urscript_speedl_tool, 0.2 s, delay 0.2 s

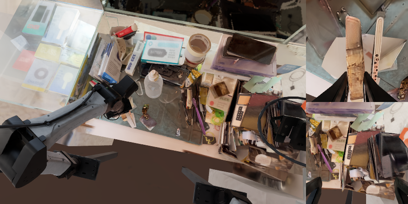R 373 443 51, 12 87 49, 98 -3 -19, 98. L -143 726 150, -4 100 6, 92 1 39, 23. Camera 776, 0 97 25, 100 0 0

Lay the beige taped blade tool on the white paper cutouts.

speedl(in_tool([0.000, 0.000, 0.000, 0.00, 0.00, 0.00]), a=5) # right
rq_move(0) # right
speedl(in_tool([0.001, 0.000, 0.022, 0.00, 0.00, 0.00]), a=5) # left
rq_move(234) # left
